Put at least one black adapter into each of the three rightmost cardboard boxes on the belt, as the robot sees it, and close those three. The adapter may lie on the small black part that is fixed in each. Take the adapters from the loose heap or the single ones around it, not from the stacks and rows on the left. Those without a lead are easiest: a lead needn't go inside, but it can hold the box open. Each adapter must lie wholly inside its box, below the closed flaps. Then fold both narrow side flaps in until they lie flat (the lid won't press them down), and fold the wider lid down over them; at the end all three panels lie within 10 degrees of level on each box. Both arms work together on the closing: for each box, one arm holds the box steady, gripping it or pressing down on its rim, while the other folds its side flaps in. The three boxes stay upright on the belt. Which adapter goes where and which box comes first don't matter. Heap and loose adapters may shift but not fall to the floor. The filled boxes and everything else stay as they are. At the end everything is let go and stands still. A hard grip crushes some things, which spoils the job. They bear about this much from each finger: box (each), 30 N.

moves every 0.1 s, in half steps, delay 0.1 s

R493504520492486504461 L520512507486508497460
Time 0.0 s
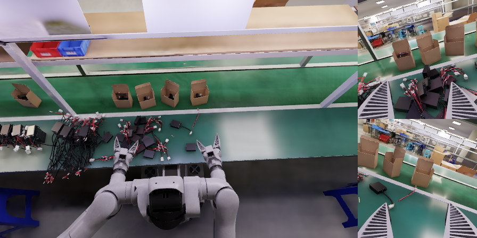C560 R551777378495540591594470518119e540742216 L421777373495536593596527495119e378716229

R486508537484472507460 L539522512472518497460
R483496555486468507480 L553520517468524496479
R483490559488466507500 L553518521470522497500
R483494559486466507500 L549512526472522499500
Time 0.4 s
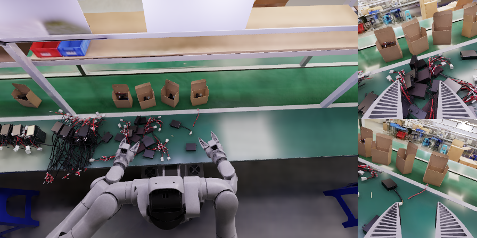C560 R549781385476551583589478539077e551761232 L429784374507555583596520479077e375718236

R485496559486468507500 L543508530474524501500
R487498555484468505500 L538508532474526503500
R487500551482468501500 L534508532476526503500
R488502545478470497500 L527508527482530507500
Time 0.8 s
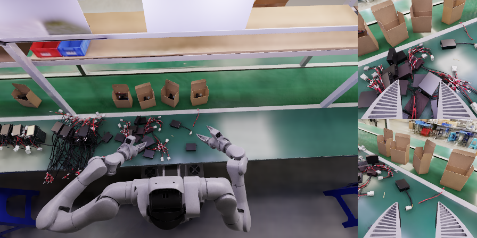C560 R544783394455559567578490562078e574773264 L440789377522571567591510459078e366717260

R486508537474472493500e617450636 L523510517484534509500
R487510523475480485500e610432624 L517508511486536509500
R493512514475486477500 L511506513491538512500e505456558
R492512500475492473500 L510506508493538512500e508462548
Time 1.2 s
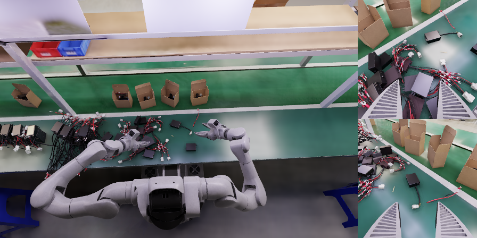C560 R538788399448573545565500576078e594765289 L446792379533580550577508437078e364704277

R494506494478498469500 L507496514496538510500
R497508486478508467500e605296611 L505496512498538510500
R495518472472518463500e580288630 L503482524502536510500
R504520462466532458500e551308639 L505474530506536510500
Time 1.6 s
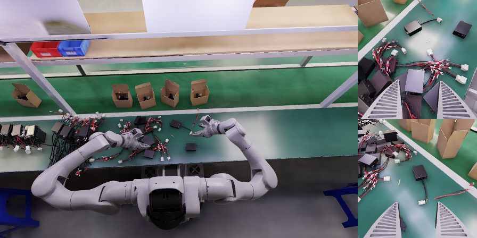C560 R531791398454583533560501580078e605750306 L449796377540585534556506418078e365700287

R520516455464548454500e531326638 L504468534507542510500e498514546
R539512450462562454500e522340619 L508464534507544510500
R553508445460574454500e521340605 L512462535508540506500
R567506441458586456500e528316587 L513468529508538506500
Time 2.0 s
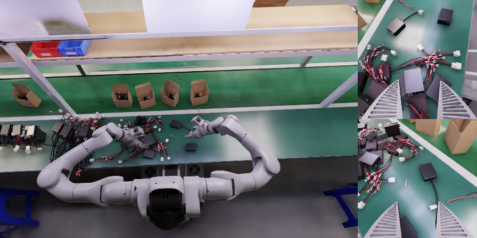C560 R521796395460587529563504578078e608739318 L449797378541589521530508405078e365704296

R587504444458598456500e530288576 L509480518506538506500e504528536
R610500453460608456500e527272561 L509484514504538506500e506528538
R625504452460616456500e520252551 L512496505502538506500
R635508451462624458500e510252549 L509490510504540506500
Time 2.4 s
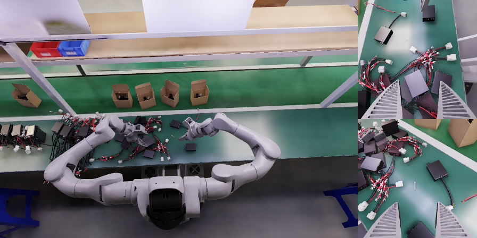C560 R511798390466590525572508569078e608726328 L451795380541591510502510401078e366709303

R650510459466612458500e508272532 L506490510502524504500
R664510470472598457500e507296516 L506490510502506500500
R667506484480584459500e508320504 L502496504e498476504
R648496499490566465500e506350496 Le498474502
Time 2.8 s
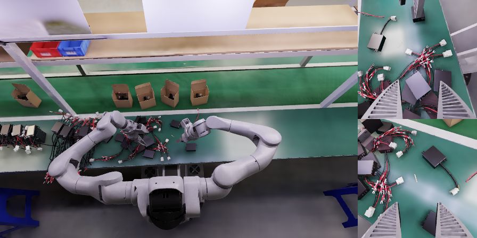C560 R513800383478596520588511546078e608709334 L452795380540592505488510401078e367710308

R608488509495560474500e494386506 L495488512504514504500
R551476521503538486500e490422509 L502496504502518504500
R503482516504522494500 L506500502502520504500
R490498498500520498500 L502500502502522504500e507470526
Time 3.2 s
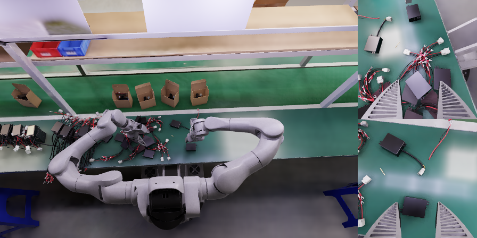C560 R530800382498598518599499515078e607691335 L452795380538593502480511403078e368708311

R490504492498520498500 L502492510502520504500
R493506490498516500500e477464521 L499484516504514502500
R496502496500506500500e481456513 L501486512504524504500
R496492508 L502496504502534508500
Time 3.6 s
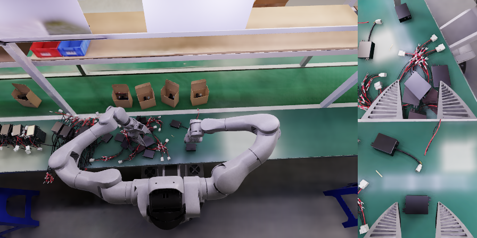C560 R529802379501599517600499502078e604687339 L452796379535594496465509407078e370703317

R498494504 L503478522508538508500
Re486464507 L503472526508538506500
Re480454507 L503478524506538506500
R500492510 L505480520506538506500
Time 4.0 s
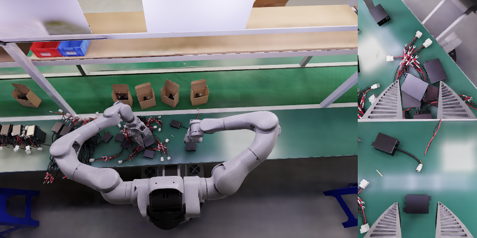C560 R528801379501599517600499503078e602682340 L452797378526596487441505420078e375694327

L507484514504538506500
Re482464507 L506486510504538506500
Re478458507 L506490508504538508500
R502496508 L504492506502538508500e552450541
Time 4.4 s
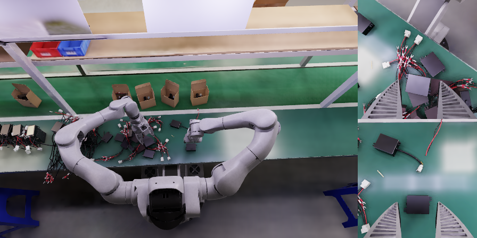C560 R528801380501598517600499503078e600678340 L453796379516597483421502439078e383685335

L502492506502522504500
L504488508502506500500
L500496500
hold
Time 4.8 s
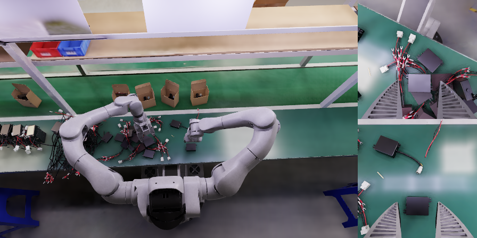C560 R528801380501598518600498503078e599675341 L454795381510598482413500451078e389680340

hold
hold
hold
hold
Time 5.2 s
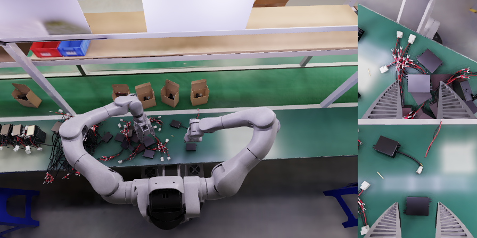C560 R528801380501598518600499503078e599675341 L454795380510598482413500451078e389680340

hold
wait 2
R500528498 L500528500
R500556496500502500500 L500556500
R500570494 L496572498
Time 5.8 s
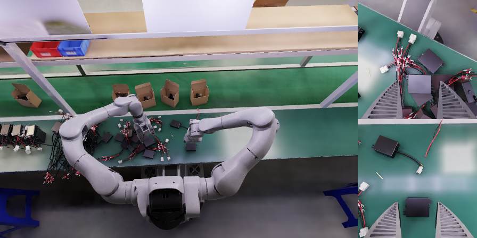C560 R528804381501598518600499502078e598676342 L454798380511598482413501450078e389681341

R500572492 L498570496e519512519
R500558492 L498556496e523498519
R500544494e481514521 L500532508
R500534498e481510517 L500526508
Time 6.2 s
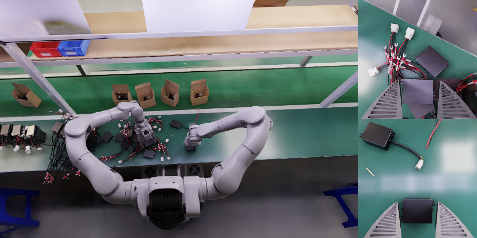C560 R528816380501598518600499501078e595682346 L454811379511597481413500450078e392684344

R500532500 L498532502
R498520498500500500495 L498522500500500500495e514496509
R498508496498500500495 L498510500500500500495e512490507
R498502498500500500490 L502496506502500500490
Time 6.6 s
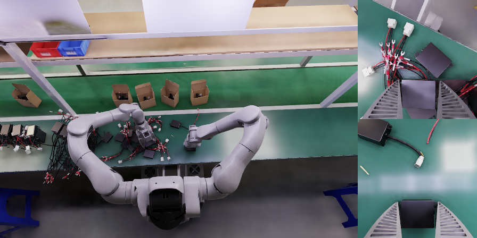C560 R529821380501598518600499501075e593684349 L453816379511598481413500450075e394684345

R498502498500500500490 L502498504500500500490
R498502496500500500490 L500500500500500500490
R498502496500498500495 L500500500500500500495
R498502496500498500495 L500500500500500500495
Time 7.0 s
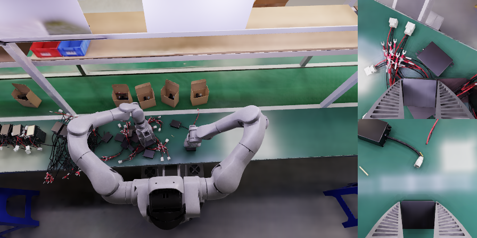C560 R529821380501598518600499500069e594683349 L454816380512598481413501450070e394683345

R498472496498498500495 L498472502500500502495
R498442496498498500505 L498442500500500500505
R496426502 L502426504
R496424504 L500426504e501446482
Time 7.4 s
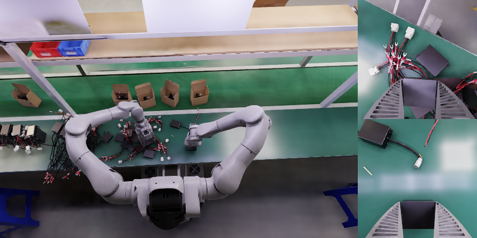C560 R529814379502599517600498501069e595680347 L453809379511597481413500450070e393680344

R496452502 L500454504e506460490
R494480502 L502478510
R496496496 L504494502
R496498496 L504498500
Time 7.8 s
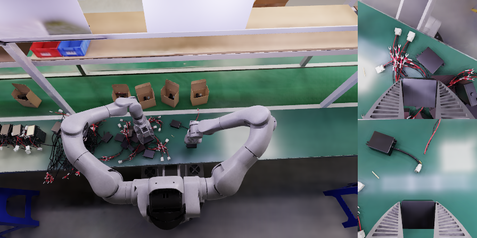C560 R529807380501598517600499501069e596676344 L453801380511598481414500450070e393674342

R498498496 L504498500
R498498496
hold
hold
hold
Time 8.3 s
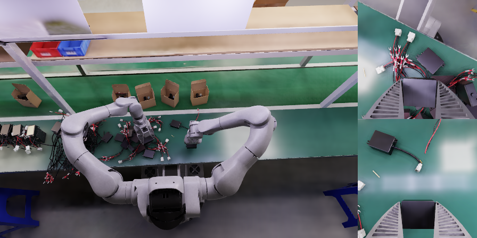C560 R529806380501599517600499501069e597675343 L453801380512598481413501450070e394674343

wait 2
R505482522504498500500 L507486524
R510464543506498500500 L516474549
R515454559508498500500 L517474559500498502500
R517454559508498500500 L515476559498496502500e561484529
R517460561508498502500 L517478559496484498500e559486527
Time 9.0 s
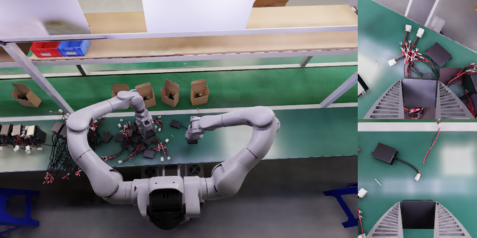C560 R530800387501598521600498503069e598673341 L457796389512597481414501449070e400673346

R519464563508496502500 L519476569498476496500
R521470565508496500500 L517484565496468496500
R521476567510498500500 L513494555492462496500
R521484569510498500500 L510498547492460494500e529506513
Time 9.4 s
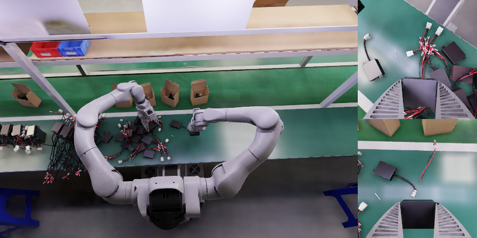C560 R533792400499596526600499506069e600671338 L461791403520596482426503433070e408673350

R523488569508496500500 L508500542492462494500e525504511
R525492567508496500500 L510494551496462496500
R525496565508496500500 L510498545494462494500
R523498565506496502500 L508500540494460494500
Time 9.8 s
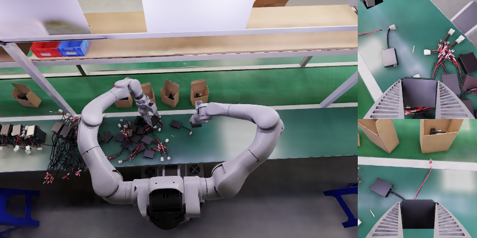C560 R537789414497594533600500510069e600671338 L464790412530594484447503415070e412674352

R523498565506496500500 L508500542494460494500
R525496567508496500500 L510498543494460492500
R521496567508496500500e504526508 L510500543496460492500
R521496567508496500500e502528510 L508502540498462492500
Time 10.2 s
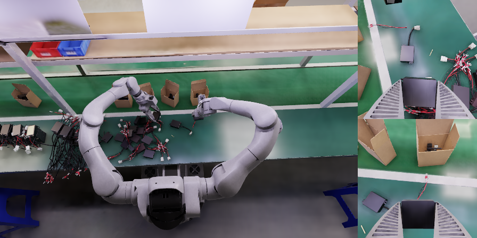C560 R541787428495592538599500513069e599673339 L467788422540591491473502404070e412676353

R523502563506498502500 L508500540498462492500
R523498565508496502500 L508500540496460490500e494496496
R521496567508496500500 L506500538496460490500
R521496565508496500500 L504498540500462492500
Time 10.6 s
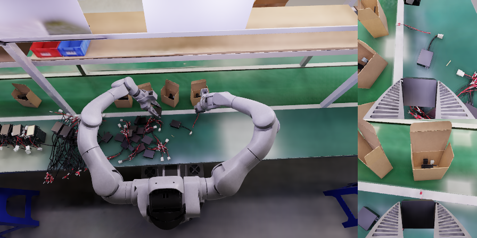C560 R545786442493590543599500516069e599677341 L470788431548588503502502400070e410676352

R521496567508496500500 L508496540500462492500
R521496565508496500500e493528518 L506498538500462492500
R519496567508496500500e491530518 L506500538500462492500
R525504561506496502500 L506502536500462492500
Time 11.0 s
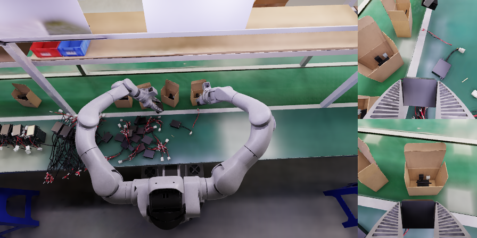C560 R548783456490587549598500520069e597680345 L472786441551584518529503404070e408675351

R525502563506496500500 L506502536500462492500
R514502539 L506504534502462492500e474520493
R503504512 L506504536502462494500e472524495
L503514530500462494500
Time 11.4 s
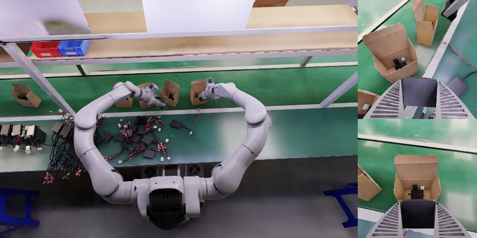C560 R551783465489585552598500522069e595683347 L475783451549579535555503416070e404677350

L503516530502462494500
L505512526504466494500
L505510522502472494500
L505508518500478496500
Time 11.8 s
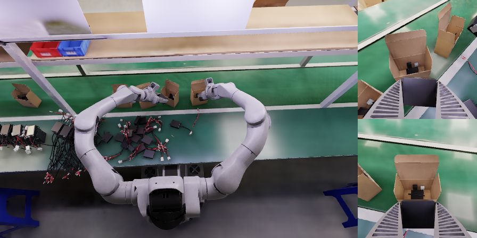C560 R551783466489585552598499522069e594683348 L476783459542576550575502434070e402681350

L506506508500488498500
L508504506502490498500
L506502510502488498500
L506504508502490498500
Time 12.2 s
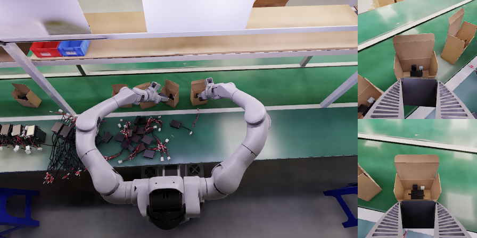C560 R551783466489585552598499522069e594683348 L476783462537574556582501443070e402683350

L506504506500492498500
L506504506500492498500
L504502508502492498500
L504504508502492498500
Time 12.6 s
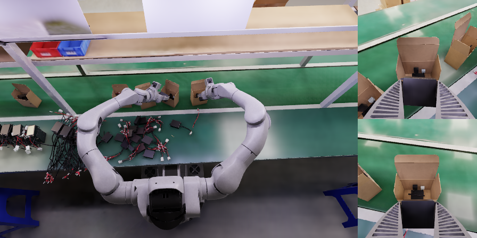C560 R551783466489585552598499522069e594683348 L477783464534573559586501449070e403684351

L506504504500494498500
L504504500
hold
hold
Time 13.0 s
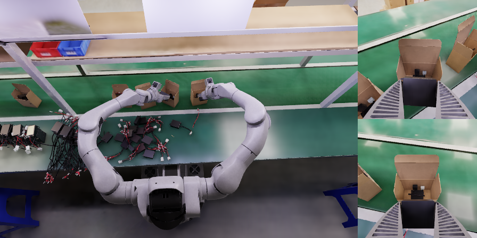C560 R551783466489585552598499522069e594683348 L477783465533572560588500452070e404685352

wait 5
R495502520 L515502527
R488504539 L530504552
R488510541 L537506554
R484512545 L537518552
R481512553 L537524556
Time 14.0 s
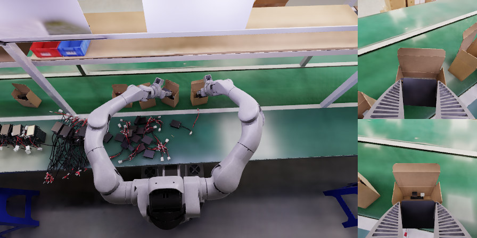C560 R549783474489585552598499522069e588686353 L482784475533572561588500453070e414686356

R486512537 L528522537
R489526529e467540522 L515538511
R486536535 L504554498
R497558518 L500562498
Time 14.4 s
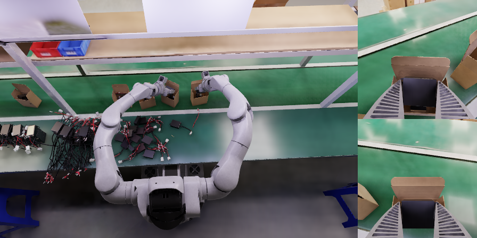C560 R546785483489584552598500522069e579692359 L486789482533572561588500452069e426691359

R498566502 L500560498
R498564498 L502560496e508544502
R500564500 L502558496e508544502
R502562500 L500558492
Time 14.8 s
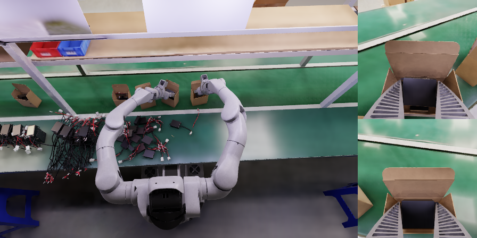C560 R546797484489585552598500522069e575700361 L486799483533572561588500452069e428698360

R504562498 L500544494
R504552498e498540498 L502520498500502500514
R504542498e498536498 L500510498500502502512
R506526496500500500514 L494474490500500502508
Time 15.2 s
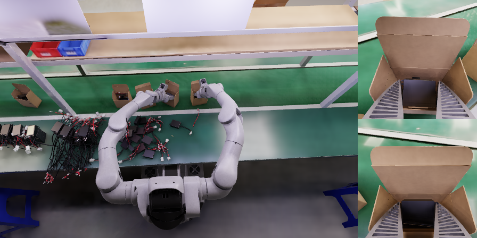C560 R545807485488585552597500522069e573707361 L486806482534572561588500452076e429702360

R508512496500500500512 L489446479
R502502500500500500508 L485434479
R502474496 L472430463
R502446492 L465426442
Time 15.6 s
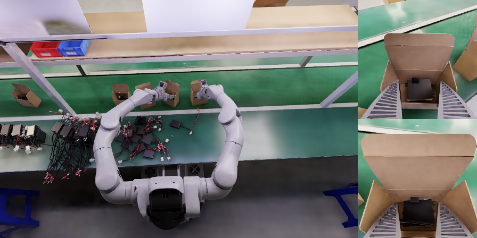C560 R546809484489585552597499523079e574708361 L485797478533572560588500452080e420696358

R507438486 L461448434496498502500e409478468
R507446482 L465474432492496504500e431494471
R507454482 L469500428488498505500
R509460476 L473508429488498505500
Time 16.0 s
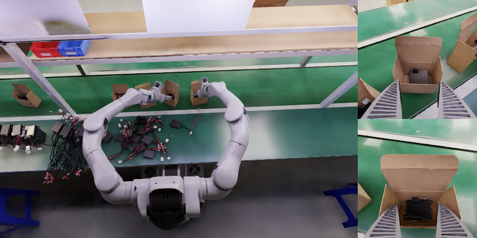C560 R546799481489585552597499523079e580701359 L479787465531575559589499454080e405691353

R510462468e543478476 L475506431488496505500
R512464469e543482474 L479510431488494505500
R510470466502500502495 L479510431488496505500e469510482
R502470466504498502495 L479510429488496505500e469512480
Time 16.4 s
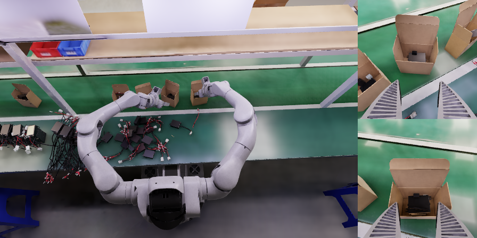C560 R547792476488585552597499523078e587696355 L475788451527580553590498457080e398690349

R497466470506496504490 L476522425486496505500
R485476475510494506490 L480518427488496505500
R471486481514492509490 L477512429488496505500
R465494480512490509490 L479510431488496505500
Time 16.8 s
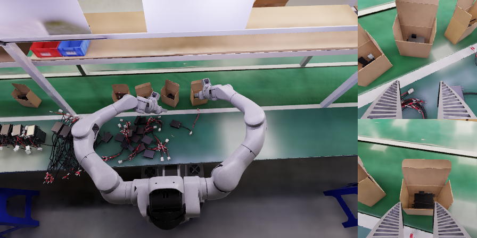C560 R544786470483581556596501527063e595694349 L471791437522586547592497460080e393691346

R463500482512490509490 L477510431488496505500
R459502484514488509490 L479510429488496505500
R459506482513488511490 L479508433490496506500
R459508480513490511490e523536475 L479508433490494506500
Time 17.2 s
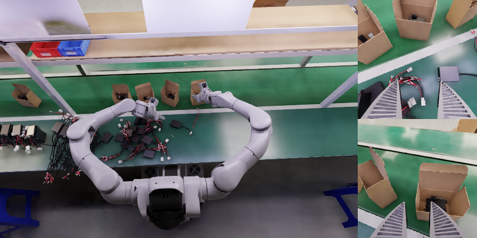C560 R535785468473574562593504536046e601696344 L467793422518590539593497464080e389690343

R459508480511490511490e521538477 L479510431488494505500
R459512480511490511490 L481508433488496505500e491472486
R459510482512488509490 L481508435490496506500e491466486
R455506482511488511490 L481496441492494504500
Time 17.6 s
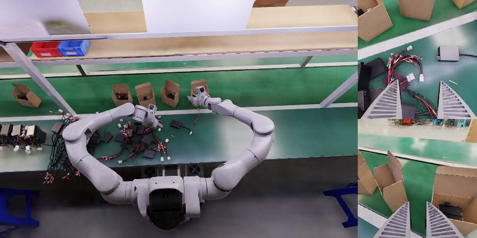C560 R526785465463566566590506544029e604702340 L463797407513594531595498468080e387688340

R459508482511490511490 L481500439490494504500
R459512480512490509490 L479506435490496506500
R455510480512488509491 L481508431490496506500e499460488
R455510480511488511494 L483500439490496504500
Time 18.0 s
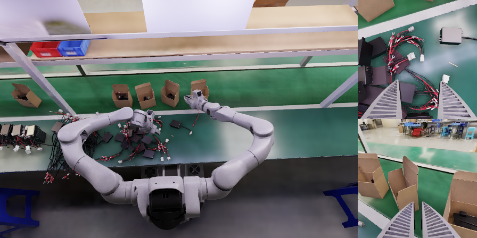C560 R517785463454556569585507552011e605707338 L458799393508597523596499472080e385684337

R457510480511488511495e502540490 L485494443492496504500
R457512478511488511495e500542492 L481504435490494506500e503458488
R463516480511490511500 L485500439490494504500
R461512482512490509500 L487496443492496504500
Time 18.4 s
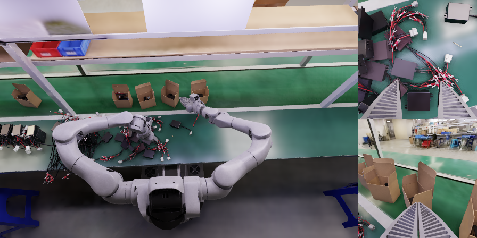C560 R507785460444546569580507560000e605714337 L455800379504599515597499476080e385677335

R455506484514488509500 L481504435490496506500e505466488
R455504484514488509505 L483502439490496506500
R453506484513488511500 L493496470
R453506484513488511500 L498498492
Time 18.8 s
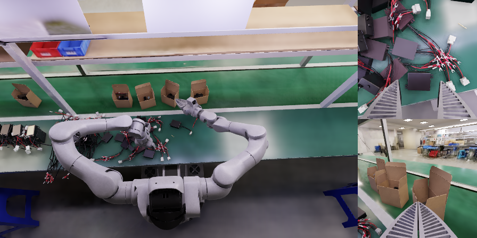C560 R498785457436535568574505567000e603719338 L451801367501600508598501479080e385671333

R459508484512490509500 L500498496e518464499
R477506489506494506500 L498500496e524456501
R480504491504494504500e492526498 L502490510
R478502493506494504500 L502494506
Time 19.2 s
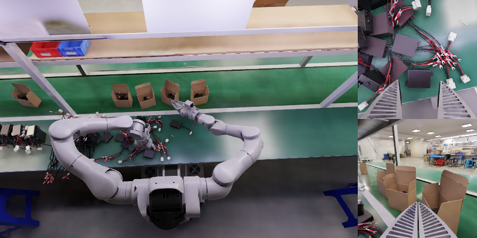C560 R491785455429527566569504572000e600725339 L451801366501600508598501479080e388667334

R483514489504496504500 L496502496e524464499
R484508491504496504500 L498502496e532452500
R486500495504496502500 L500492510
R488500495504496502500
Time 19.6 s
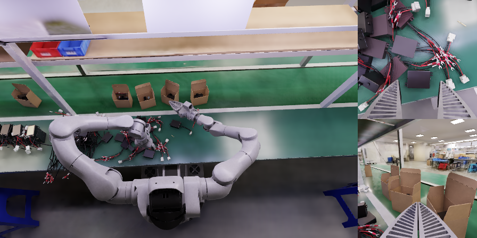C560 R487786453427523564566503575000e598729339 L452801366501600508598501479080e391663334

R488498495 L498502498e530462499
R490502496504498502500 L498502498e536454500
R490500498 L498494508
R492500498502498502500
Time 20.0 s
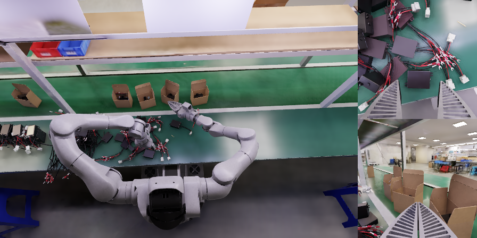C560 R485786453425520563565502576000e597731340 L451801366501600508598501479080e395658334

R496498500 L498504498e520478499
Le520478499
hold
hold
